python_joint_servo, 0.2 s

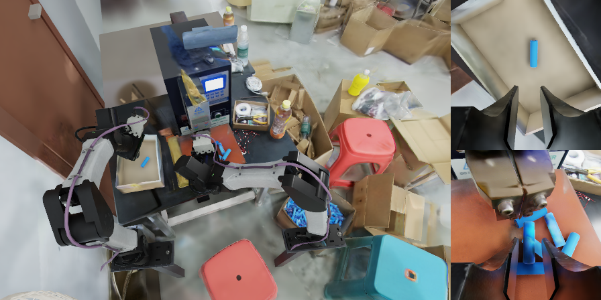R joints 66 110 74 -10 65 33, 312 37 143, 95 -10 -30, -6 -99 16, 28. L joints 6 87 65 -39 10 35, 350 328 127, 50 -12 -86, -48 -86 -16, 26. Camera -150 12 887, 53 -4 -85, -10 -100 -2
right.servo_j([1.146, 1.912, 1.297, -0.183, 1.135, 0.578])
right.gripper.move(0.028)
left.servo_j([0.105, 1.516, 1.143, -0.681, 0.175, 0.609])
left.gripper.move(0.026)

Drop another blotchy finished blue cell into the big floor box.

right.servo_j([1.135, 1.915, 1.295, -0.159, 1.121, 0.559])
